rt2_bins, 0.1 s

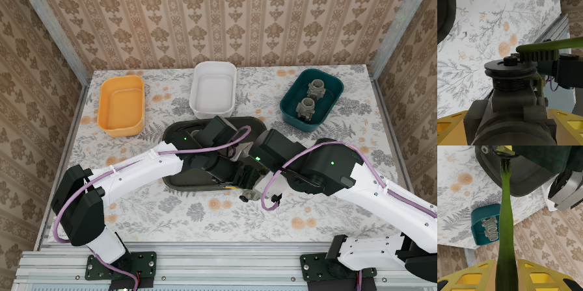R 202 -138 293, 64 3 -77, 42 82 38, 16. L 173 -60 176, -21 -69 -69, -35 -61 71, 59. Camera -154 -19 956, 50 4 -86, 1 -100 -5

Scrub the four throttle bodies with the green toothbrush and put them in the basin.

0 130 132 124 125 130 128 255 128 128 128 128 128 128 206
